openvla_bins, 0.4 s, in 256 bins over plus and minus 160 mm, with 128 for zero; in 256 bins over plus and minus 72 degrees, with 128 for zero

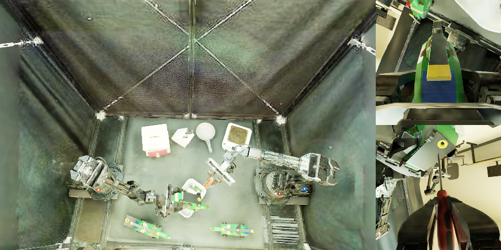R 89 271 950, -64 76 13, 67 62 -41, 13. L 1 360 1014, 99 9 7, 0 -62 78, 52. Camera 1244, 0 -43 -90

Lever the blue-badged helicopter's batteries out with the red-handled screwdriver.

128 130 129 127 128 129 0 128 128 128 128 128 128 44
